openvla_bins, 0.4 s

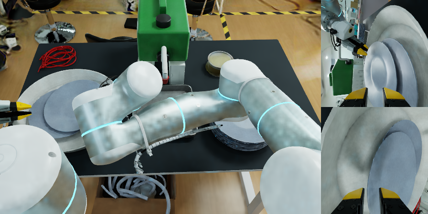R -219 12 998, -50 29 81, -79 -54 -29, 24. L -469 11 955, 86 -10 49, -27 73 63, 23. Camera 845, 1 -63 -78

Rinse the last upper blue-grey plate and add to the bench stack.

124 130 133 128 128 128 43 128 128 128 128 128 128 44
